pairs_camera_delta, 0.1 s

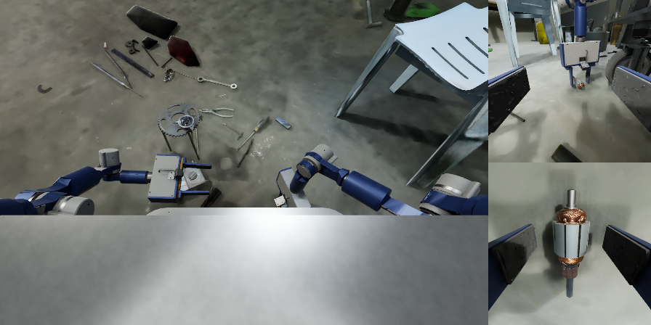R 159 168 891, -2 49 87, -33 -83 46, 72. L -124 56 771, 100 4 8, 0 89 -46, 86. Base. Camera 901, 0 -46 -89

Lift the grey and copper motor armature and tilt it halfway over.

R: position x=+0 y=+1 z=+3 grip=-1 | L: position x=+0 y=+0 z=+0 | base forward=+0 left=+0 turn_left=+0.0
